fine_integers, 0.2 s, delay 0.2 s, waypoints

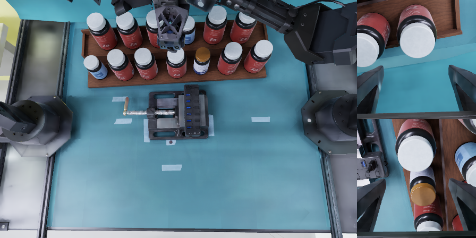R 191 25 203, -1 -1 -100, 100 -10 -1, 65. L 273 249 246, -2 1 -100, 15 99 1, 66. Camera -133 4 676, 22 3 -97, -1 -100 -3
19145,2465,20340,23257,21054,-271,6488,27293,24901,24560,-2325,-31173,-110,6564

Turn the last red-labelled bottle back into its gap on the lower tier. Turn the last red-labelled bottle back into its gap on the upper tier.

done
